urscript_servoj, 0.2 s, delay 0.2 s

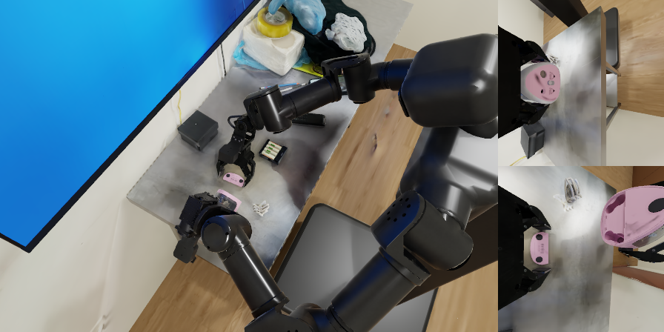R joints -57 -2 75 -59 -13 36 53, 494 129 9, -4 51 -86, 100 7 -1, 81. L joints -25 53 -28 -102 178 -28 83, 443 260 90, -1 -51 -86, 100 0 -1, 77. Camera 174 574 1059, 25 -43 -87, -87 -50 0
servoj([-1.0026, -0.0360, 1.3155, -1.0300, -0.2300, 0.6262, 0.9191]) # right
rq_move(63) # right
servoj([-0.4277, 0.9277, -0.4970, -1.7841, 3.1046, -0.4838, 1.4561]) # left
rq_move(73) # left

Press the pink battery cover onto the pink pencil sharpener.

servoj([-1.0023, -0.0312, 1.3138, -1.0238, -0.2271, 0.6238, 0.9189]) # right
rq_move(112) # right
rq_move(106) # left
